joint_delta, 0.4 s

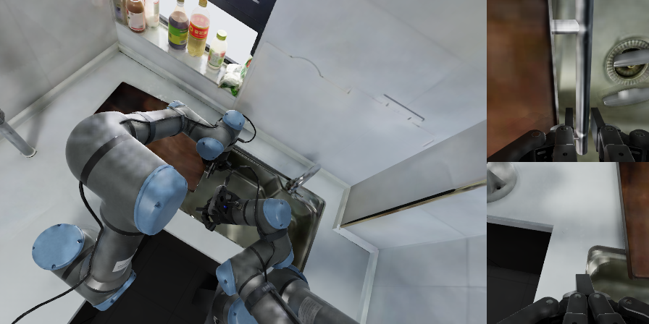R joints -39 -63 -149 -27 114 -35, 240 -26 365, -2 61 -79, 100 3 0, 0. L joints -106 -115 -105 -62 87 -14, 461 -6 212, -22 0 -98, -3 -100 0, 18. Camera 4 0 1210, 48 -11 -87, 31 -91 28

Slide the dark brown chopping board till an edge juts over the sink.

R341604605241542403499 L487549415580516524500
